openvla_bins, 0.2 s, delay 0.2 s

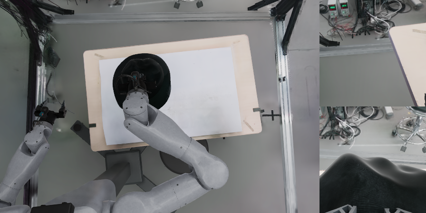R -88 -132 969, -3 -63 77, 100 -6 -1, 14. L -533 -23 1223, 2 -75 66, 100 5 2, 83. Camera 1391, 0 -10 -100

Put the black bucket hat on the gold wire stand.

116 131 128 127 129 128 0 128 128 128 128 128 128 255
